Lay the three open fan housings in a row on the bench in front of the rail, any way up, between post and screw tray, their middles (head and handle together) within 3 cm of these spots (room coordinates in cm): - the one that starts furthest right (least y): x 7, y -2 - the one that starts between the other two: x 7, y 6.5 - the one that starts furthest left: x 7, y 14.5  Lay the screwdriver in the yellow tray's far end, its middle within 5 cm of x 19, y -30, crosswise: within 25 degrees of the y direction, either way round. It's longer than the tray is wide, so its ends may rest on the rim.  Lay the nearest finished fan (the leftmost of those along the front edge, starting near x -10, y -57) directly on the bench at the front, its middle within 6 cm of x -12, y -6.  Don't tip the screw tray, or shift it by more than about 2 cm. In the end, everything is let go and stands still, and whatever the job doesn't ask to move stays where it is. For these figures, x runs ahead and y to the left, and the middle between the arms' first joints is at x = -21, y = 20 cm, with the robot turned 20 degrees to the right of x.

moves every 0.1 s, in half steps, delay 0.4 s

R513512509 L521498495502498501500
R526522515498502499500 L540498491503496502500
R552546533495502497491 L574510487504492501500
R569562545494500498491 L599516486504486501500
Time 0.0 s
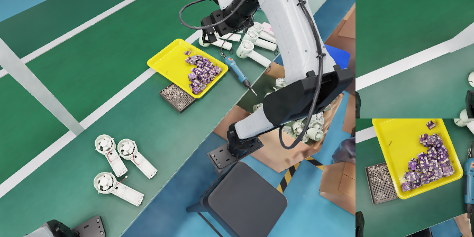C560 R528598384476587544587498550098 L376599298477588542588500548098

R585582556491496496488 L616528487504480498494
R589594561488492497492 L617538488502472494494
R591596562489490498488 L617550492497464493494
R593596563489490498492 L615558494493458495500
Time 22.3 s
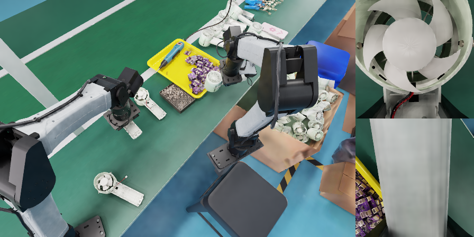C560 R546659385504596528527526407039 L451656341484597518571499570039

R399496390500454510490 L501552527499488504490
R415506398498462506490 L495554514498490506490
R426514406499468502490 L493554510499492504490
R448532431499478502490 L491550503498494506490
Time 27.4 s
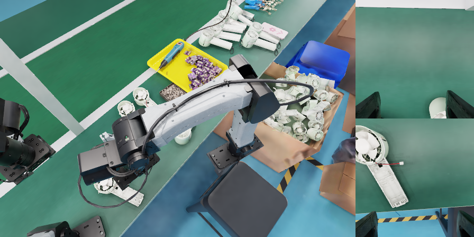C560 R463640285479597511564506576074 L397634288482597513561501579061

R499548504506484495500 L490500483500524493500
R504530505503490495500 L502498497502520494500
R502516504503494495500 L509498504503516495500
R502510504 L513494506505512496500
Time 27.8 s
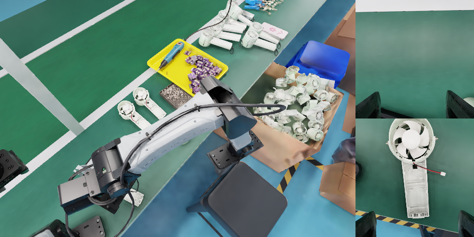C560 R455650277476597510543501590076 L387633279483598510565503576061

R502508504 L511494505507510497500
R502506504 L511494505507508497500
R502506504 L511494505507506497500
R502506504 L511494505507506497500
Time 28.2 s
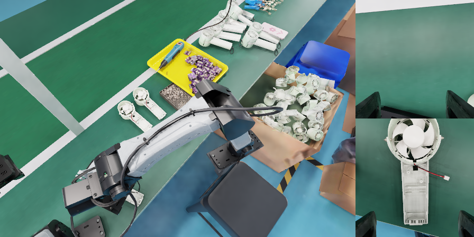C560 R455653277477597510540500592076 L386634278485598509569504572061

R502506504 L511494505507506497500
R502506504 L511494505507506497500
R502506504 L511494505507506497500
R501504503 L511494505507506497500
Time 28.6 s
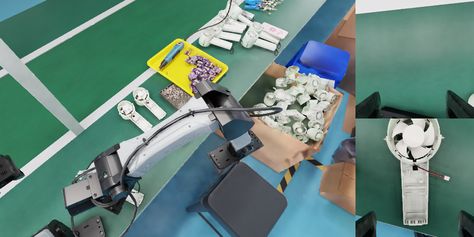C560 R455653277477597511539499592076 L386634278485598509570504571061

L509494504507504497500
L508494503
L504496501
hold
hold
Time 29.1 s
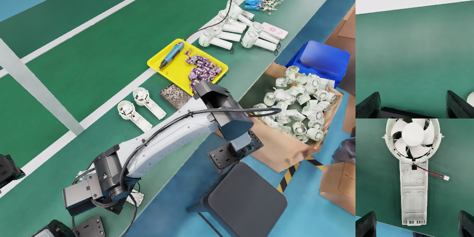C560 R456654278478597511539498592076 L386634278486598511571502570061

hold
R497512498
R492528497499502502500
R491552496
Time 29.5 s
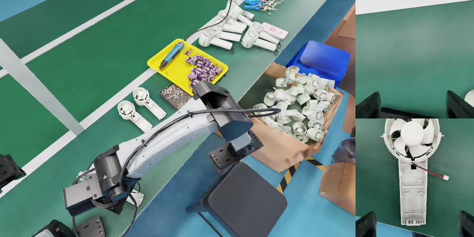C560 R456654278478597511539498592076 L387633279487598512572501570061

R494576501
R499580504502504497500
R501574506
R502558508
R503550509502504497500
R507544512503504495500
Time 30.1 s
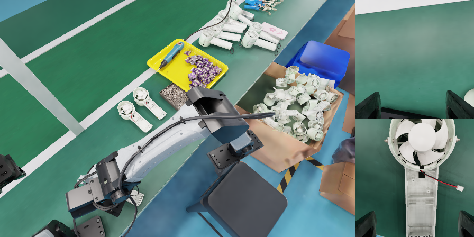C560 R453664276476597510539500592076 L387633278487598512572500570061

R508540513503502495500
R510534514503502495500
R513528513503502495500
R509518511502502497460
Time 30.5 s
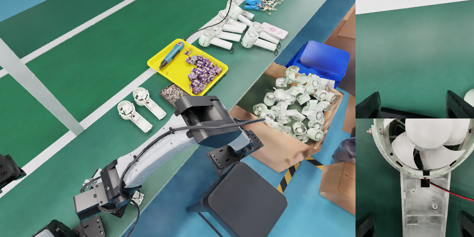C560 R453672276478597511539498592076 L387633278487598512572500570061

R509518511502502497460
R511516512502502497460
R511516512502502497461
R511516512503502495461
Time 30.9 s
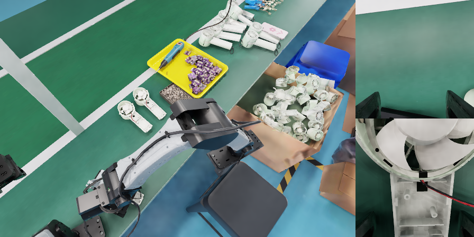C560 R453675277479597512539497592055 L387633278487598512572500570061

R511516512503502495461
R511516512
R492464502497502505490
R473412494493502514490
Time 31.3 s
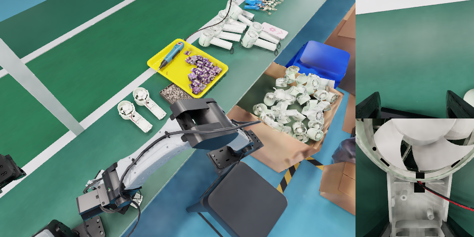C560 R453675277479597512539497592040 L387633278487598512572500570061

R469374513492506516490
R461344532490510522490
R465368583492516519490
R468406621494518515490
R472448648496520509490
R477472654498518506490
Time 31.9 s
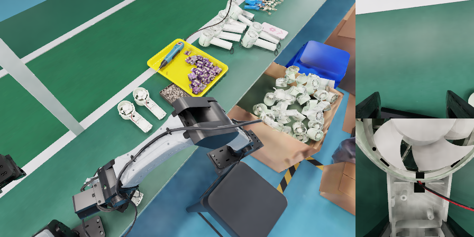C560 R454667280482597514541495591040 L387633278487598512572500570061

R476482646497516505490
R464480638496514509490
R468496621497512508490
R473514607497510505490
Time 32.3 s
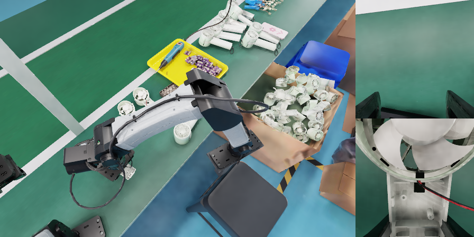C560 R448658301480597516552497585040 L387633278487598512572500570061

R482544570496506502490
R490564539494504501490
R497564512
R508566496495498497490
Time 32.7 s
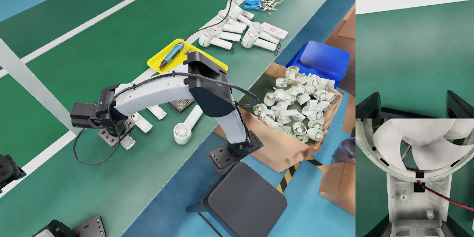C560 R445660329482597519563497577040 L387633278487598512572500570061

R507550493
R506536495
R503518495
R502510494
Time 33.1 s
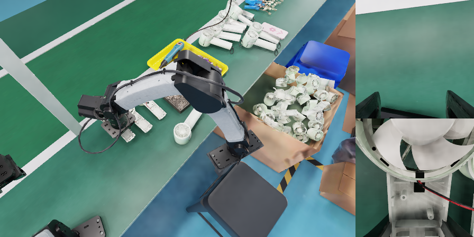C560 R443670335482597519565497576040 L387633278487598512572500570061

R503506492
R502506494
R502506494
R502506494
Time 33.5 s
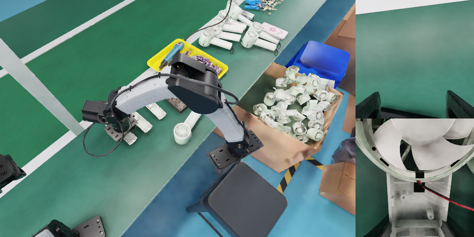C560 R444674335483597519565497576040 L387633278487598512572500570061

R502506494
R502506494
R502506494
R502506494
R502506494
R500506493
R502504494
R501502496
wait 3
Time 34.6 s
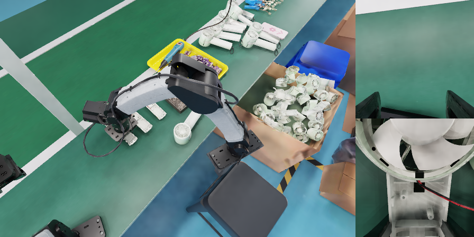C560 R444674334482597518565498576040 L387633278487598512572500570061

R501500498499500502523
R500500500499500502523
R500498500500500500520
R501496498
R501496498
R500496500
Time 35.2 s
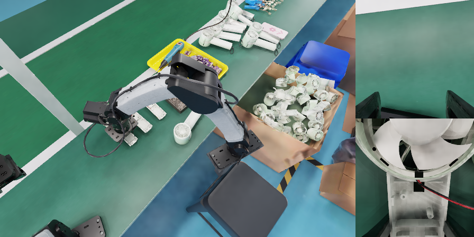C560 R444675334482597517565498576061 L387633278487598512572500570061

R490460500500500507500
R478424500500500514500
R483388496500500514500
R482356495500500517500
R478334493501502523500
R480332491501502523500
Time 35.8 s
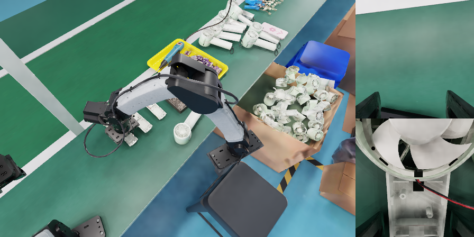C560 R445675334484597517565497576061 L387633278487598513572500570061

R486354488501502520500
R487374487502500518500
R496422488500500510500
R504460491501502503500
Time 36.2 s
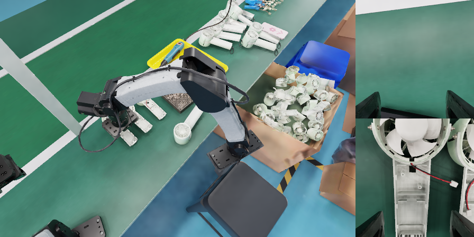C560 R446658334484597517565497576061 L387633278487598513572500570061

R503472492
R495470494
R492470494501502506500
R492470494500502507500
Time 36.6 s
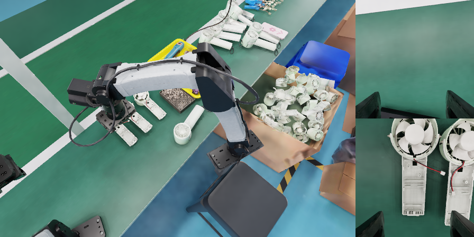C560 R447649333484597517564497577061 L387633278487598513572500570062

R489470495502500508500
R489472495502500508500
R489472495502502508500
R489472495502502508500
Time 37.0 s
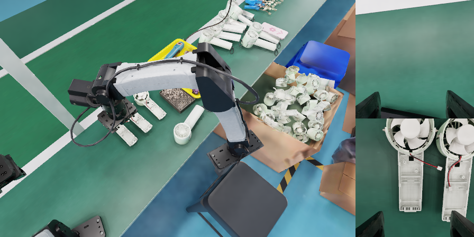C560 R448649332486598517565497576061 L387633278487598513572500570062

R489472495502502508500
R489472495502500508500
R489472495502500508500
R491474496500500507500
R491474496500502507500
R491474496500502507500
R492476497501502506500
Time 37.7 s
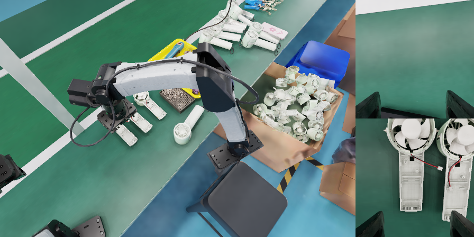C560 R448648332485597517564497576061 L387633278487598513572500570062

R492478497501500506500
R492478497501500506500
R492480497501500506500
R492480497501500506500
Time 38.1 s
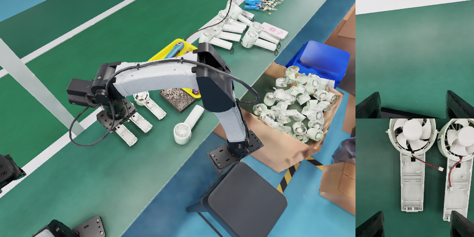C560 R448648332485597517565497576061 L387633278487598513572500570062

R492480497501500506500
R492480497501500506500
R492480497501500506500
R492480497501500506500
R495482497
R498486499
R500490500
R499490502
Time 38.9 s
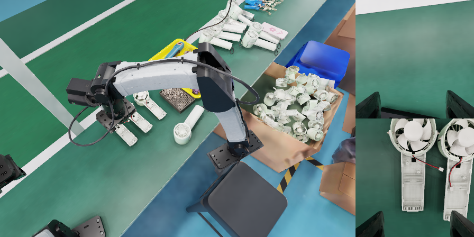C560 R447647332484597517565498576061 L387633278487598513572500570062

R499490502
R499490502
R500490500
R500490500
R499490502
R501490503
R499492502
R502492501
R502492501
R502492501
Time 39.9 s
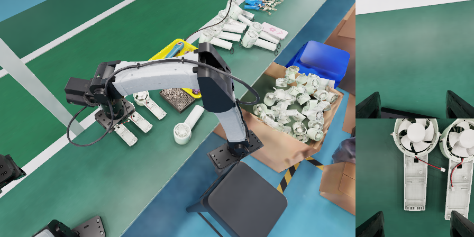C560 R447646332483597517564498576061 L387633278487598513572500570062

R502492501
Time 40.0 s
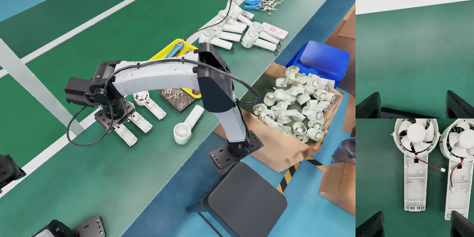C560 R447646332483597517564498576061 L387633278487598513572500570062

done
